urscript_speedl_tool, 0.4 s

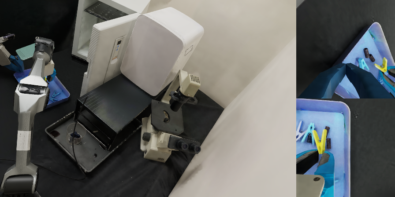R -265 847 822, -10 95 31, 73 -14 67, 11. L -403 852 858, 58 81 14, 81 -59 5, 0. Camera 900, 25 67 70, 94 -35 0

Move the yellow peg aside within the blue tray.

speedl(in_tool([0.001, 0.001, 0.000, 0.00, 0.00, 0.00]), a=5) # right
rq_move(255) # right
speedl(in_tool([0.002, -0.002, -0.001, 0.00, 0.00, 0.00]), a=5) # left
rq_move(255) # left
